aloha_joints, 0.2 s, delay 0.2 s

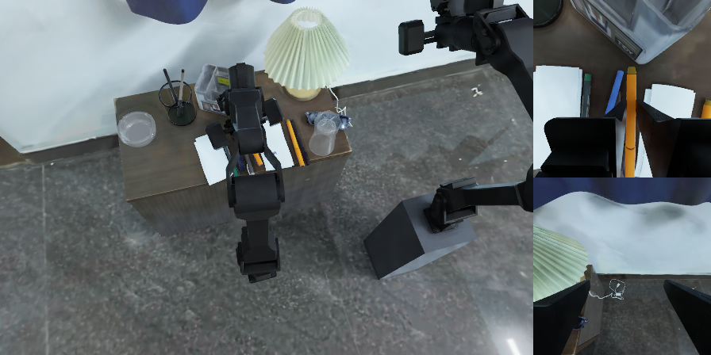R joints 0 70 75 -44 1 -1, 353 -232 284, 77 -2 -64, 0 -100 2, 86. L joints -9 94 56 -33 -2 -19, 346 182 42, 34 -2 -94, 16 -98 8, 9. Camera -165 266 900, 39 -11 -91, -26 -97 1
[-0.154, 1.644, 0.985, -0.570, -0.027, -0.324, 0.11, -0.003, 1.222, 1.305, -0.776, 0.017, -0.012, 0.99]

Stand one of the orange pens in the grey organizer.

[-0.105, 1.455, 0.795, -0.344, 0.013, -0.327, 0.08, -0.003, 1.222, 1.305, -0.776, 0.017, -0.012, 1.00]
